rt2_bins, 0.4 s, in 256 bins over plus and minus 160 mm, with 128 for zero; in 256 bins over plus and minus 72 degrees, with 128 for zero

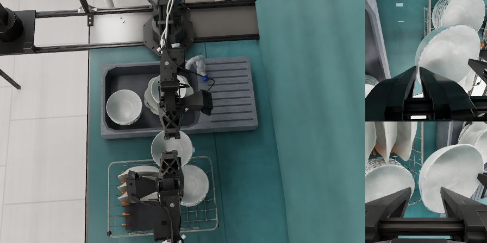R -8 -120 231, 1 48 -88, -2 88 48, 42. L -2 4 236, 0 -33 -95, 0 -95 33, 3. Camera 14 -285 1275, 2 29 -96, 100 -6 0

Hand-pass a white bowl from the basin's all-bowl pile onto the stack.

0 128 128 128 128 128 129 170 128 128 128 128 128 128 255
